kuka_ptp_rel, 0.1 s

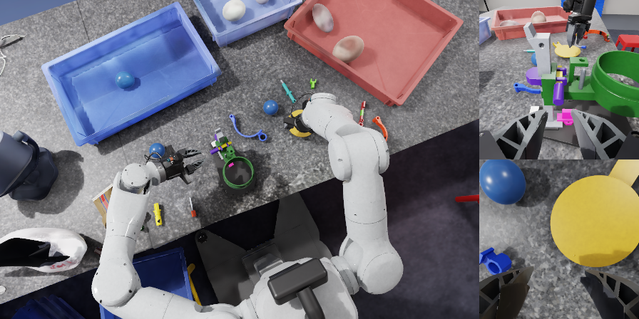R joints 34 -82 -104 -87 -158 32 5, 477 -295 92, 17 11 -98, -51 -84 -18, 54. L joints -1 -42 23 -72 -70 -6 -54, 503 86 179, 9 -86 -50, -100 -10 0, 24. Camera 191 77 1257, 22 -10 -97, -41 -91 0

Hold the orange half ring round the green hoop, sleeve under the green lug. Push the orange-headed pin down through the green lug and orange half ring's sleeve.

R: PTP_REL {A1 -0.14, A2 -0.09, A3 -0.21, A4 0.13, A5 0.12, A6 0.17, A7 0.17}
R: GRIP(53.5)
L: GRIP(24.6)
